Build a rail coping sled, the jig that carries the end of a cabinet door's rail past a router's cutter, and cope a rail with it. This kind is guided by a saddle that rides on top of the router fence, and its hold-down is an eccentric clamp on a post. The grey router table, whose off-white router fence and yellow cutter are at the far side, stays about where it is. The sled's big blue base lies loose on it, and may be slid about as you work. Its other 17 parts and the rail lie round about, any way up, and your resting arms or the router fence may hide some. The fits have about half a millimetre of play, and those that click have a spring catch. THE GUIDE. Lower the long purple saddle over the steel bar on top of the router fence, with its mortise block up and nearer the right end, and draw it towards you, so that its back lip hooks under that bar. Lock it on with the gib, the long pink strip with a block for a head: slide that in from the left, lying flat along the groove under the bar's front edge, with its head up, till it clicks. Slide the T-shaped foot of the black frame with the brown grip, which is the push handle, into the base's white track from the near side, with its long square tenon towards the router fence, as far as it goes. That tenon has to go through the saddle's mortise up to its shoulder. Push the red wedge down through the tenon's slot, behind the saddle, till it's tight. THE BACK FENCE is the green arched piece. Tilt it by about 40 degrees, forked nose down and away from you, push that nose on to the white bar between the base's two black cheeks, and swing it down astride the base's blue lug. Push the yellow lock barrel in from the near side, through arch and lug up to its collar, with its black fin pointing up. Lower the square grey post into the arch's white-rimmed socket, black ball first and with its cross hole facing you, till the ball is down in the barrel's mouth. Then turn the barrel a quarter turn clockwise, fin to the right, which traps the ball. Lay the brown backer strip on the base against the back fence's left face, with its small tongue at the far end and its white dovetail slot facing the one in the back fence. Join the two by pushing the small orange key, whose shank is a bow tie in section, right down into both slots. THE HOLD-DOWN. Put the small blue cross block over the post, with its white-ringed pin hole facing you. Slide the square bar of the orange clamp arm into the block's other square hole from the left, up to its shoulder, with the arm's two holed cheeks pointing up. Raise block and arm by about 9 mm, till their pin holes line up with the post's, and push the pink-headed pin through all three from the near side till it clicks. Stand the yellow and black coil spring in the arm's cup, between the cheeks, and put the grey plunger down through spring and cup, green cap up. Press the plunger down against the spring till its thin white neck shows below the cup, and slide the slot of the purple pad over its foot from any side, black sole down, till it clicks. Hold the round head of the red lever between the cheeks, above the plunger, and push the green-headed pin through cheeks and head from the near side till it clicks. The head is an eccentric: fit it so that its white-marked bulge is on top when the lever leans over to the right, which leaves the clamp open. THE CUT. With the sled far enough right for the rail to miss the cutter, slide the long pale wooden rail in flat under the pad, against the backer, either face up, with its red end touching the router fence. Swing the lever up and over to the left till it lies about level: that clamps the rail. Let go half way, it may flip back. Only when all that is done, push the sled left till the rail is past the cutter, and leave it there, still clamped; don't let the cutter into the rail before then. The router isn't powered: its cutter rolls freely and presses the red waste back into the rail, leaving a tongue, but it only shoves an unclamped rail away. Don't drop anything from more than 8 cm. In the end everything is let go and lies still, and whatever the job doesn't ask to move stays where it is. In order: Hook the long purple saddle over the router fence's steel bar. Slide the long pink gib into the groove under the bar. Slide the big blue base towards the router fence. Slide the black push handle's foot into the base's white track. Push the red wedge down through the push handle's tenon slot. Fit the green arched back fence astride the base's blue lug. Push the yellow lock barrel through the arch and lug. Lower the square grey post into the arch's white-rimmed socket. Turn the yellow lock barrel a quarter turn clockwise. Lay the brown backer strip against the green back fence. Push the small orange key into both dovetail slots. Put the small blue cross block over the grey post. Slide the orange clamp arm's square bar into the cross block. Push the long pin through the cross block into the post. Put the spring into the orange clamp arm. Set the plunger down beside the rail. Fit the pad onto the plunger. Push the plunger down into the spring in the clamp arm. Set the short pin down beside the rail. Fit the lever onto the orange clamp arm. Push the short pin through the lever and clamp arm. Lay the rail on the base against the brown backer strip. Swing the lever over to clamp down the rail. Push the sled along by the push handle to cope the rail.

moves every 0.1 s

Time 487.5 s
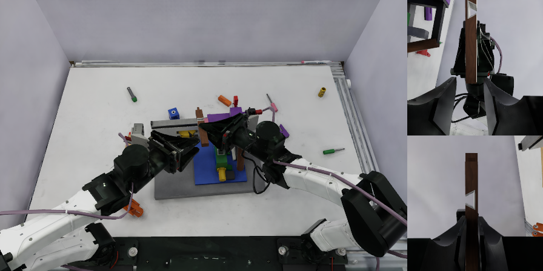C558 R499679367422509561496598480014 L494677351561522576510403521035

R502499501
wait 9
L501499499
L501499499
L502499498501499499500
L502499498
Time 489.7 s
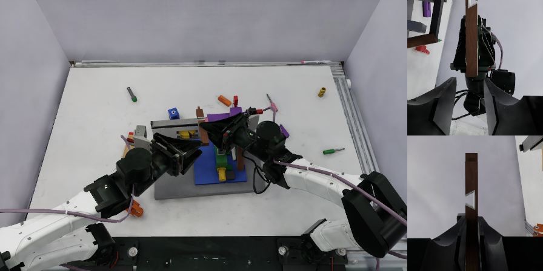C558 R499679367422509562496598480014 L496676348562521576510402520035

L497499504500497498500
L497499503500497498500
L498499502500498498500
L498499503500498498500
L497499503500497498500
L498499502500498498500
L498500502500498498500
L497500503500497498500
L498500502500498498500
L498500502499498498500
L497501503499497498500
L498501502499498498500
L498501502
L497501503
L498501502
L498501501
L498501502
L498501502
L498501501
L498501502
L498501502
L498501503500498499500
L497501504
L497501504499498500500
L497501505
L496500505
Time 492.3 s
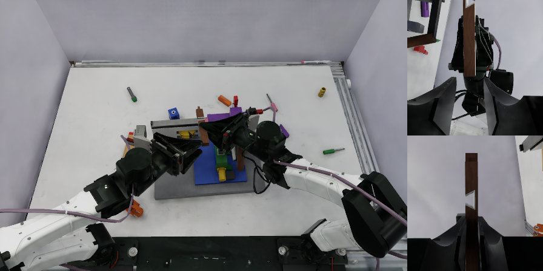C558 R499679367422509562496598480014 L496676349562521576509402519035

L496501505
L497502504
L497503504
L497503504
L497504504
L497503504
L497504504
L497504504
L497504504
L497503504
L497504504
L497503503
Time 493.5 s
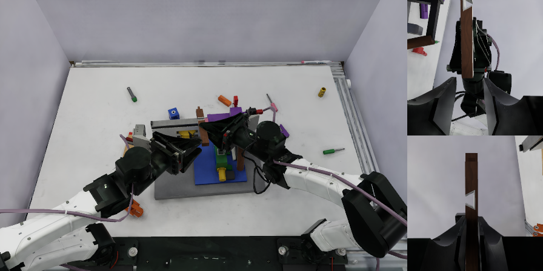C558 R499679367422509562496598480014 L496675349561520577508402519035

L498504503
L498504503
L498503503
L498503502
L498503502
L498503502
L498503502
L498503502
L498503502
L498503502
L499503502
L499503501
L500502500
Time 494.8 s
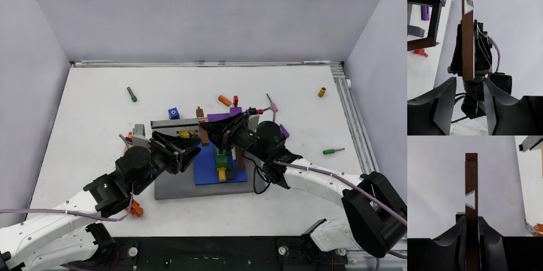C558 R499679367422509562496598480014 L496676350560521577509402520035

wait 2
L501502501
L502502502499500501500
L503503504
L504502505
L505501506
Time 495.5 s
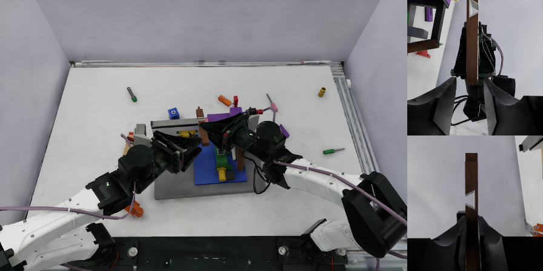C558 R499679367422509562496598480014 L496678351560523577511403521035

L505499506
L506496506
L505493506503500498500
L505492505503500497500
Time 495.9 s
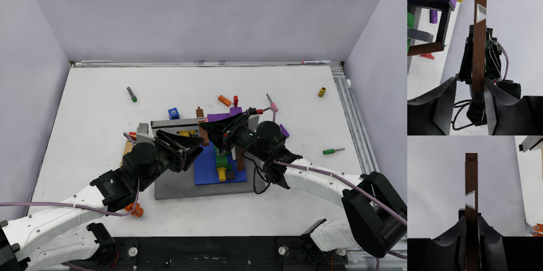C558 R499679367422509562496598480014 L497680352559526577512403523035

L505491504503500497500
L503491503503500497500
L502490502503500497500
L502491501503500497500
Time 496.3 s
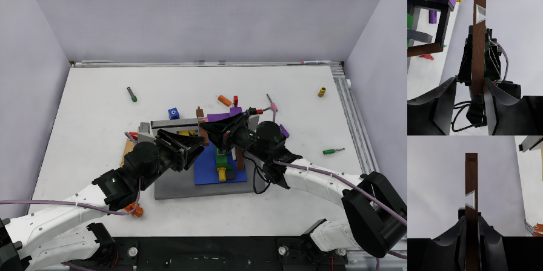C558 R499679367422509562496598480014 L498680353559525577512403523035

L502491501503500497500
L501491501503500497500
L501491501503500497500
L501492501503500498500
L501492501503500498500
L501492501503500498500
L501492501503500498500
L501492501503500498500
L501493501503500498500
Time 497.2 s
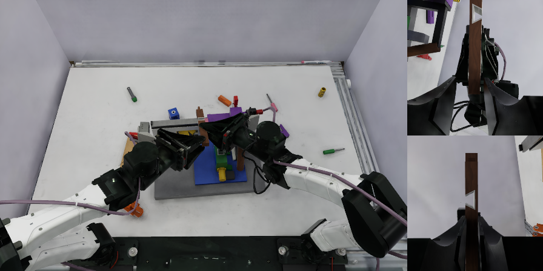C558 R499679367422509562496598480014 L498678353559524577511403522035

L501494501
L501497500
hold
hold
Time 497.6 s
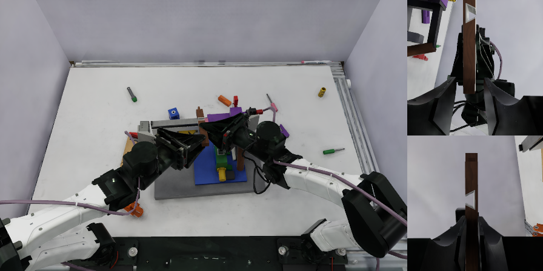C558 R499679367422509562496598480014 L498677353560522577509403521035

L500501500500501501465
L500501500500501501465
L500501500500501501477
L500501500500500501488
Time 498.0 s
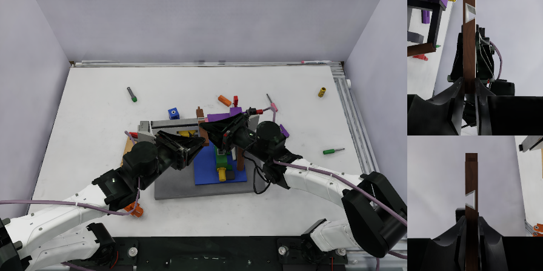C558 R499679367422509562496598480014 L498677353560522577509403520013

L500501500500500501488
L500501500500500500488
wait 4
R499500500500500500514
R499500500500500500514
R499500500500500500513
hold
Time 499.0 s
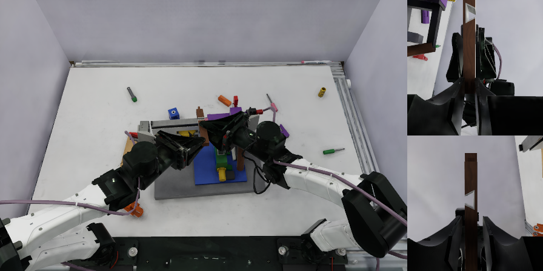C558 R499679367422509562496598480026 L498677353560522577509402520013

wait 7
R508499495
R516498488
R525498479
R532497475
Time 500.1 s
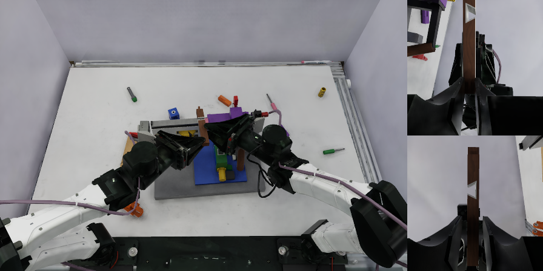C558 R504678364423508563495598482026 L498677353560521577509402520013

R531501481501501495500
R528507487502502490500
R527515494504503482500 L500497500499500503490
R530522497504504477500 L500492499499500505490
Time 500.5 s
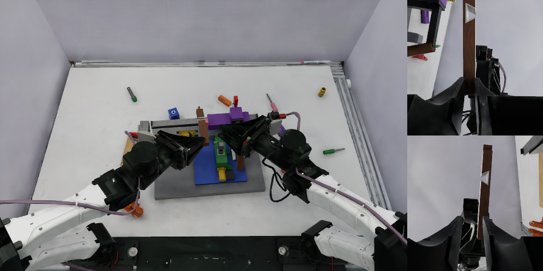C558 R513674361427508568500599489026 L498677353560522577510403520013

R533524499504505473500 L501486499498500510490
R533522499505504472500 L502479498497500513490
R533519499505503471500 L502479496496500519490
R533513500506503471500 L500486495495499525490
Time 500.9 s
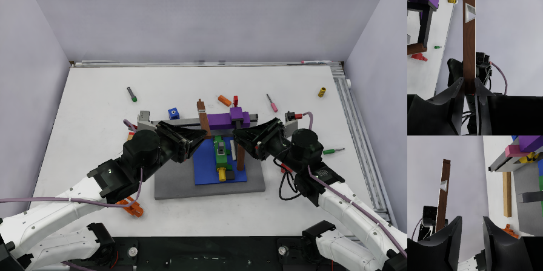C558 R524680361435521573524597493026 L500668354558527577517404520013

R534508500506502471500 L499498493494499530490
R535507499506501471500 L496507493494499533490
R537508500505501471500 L493517493494499535490
R538509500504500470500 L491521493494499536490
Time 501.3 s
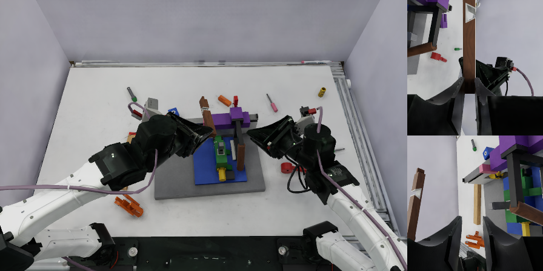C558 R534682362444530577545589497026 L502665353552541575537410523013

R538509499502499470500 L490524493495500536490
R538508498502498470500 L489526492496501535490
R539507497501496470500 L487530492498502535490
R539509497500495470500 L487532492498502534490
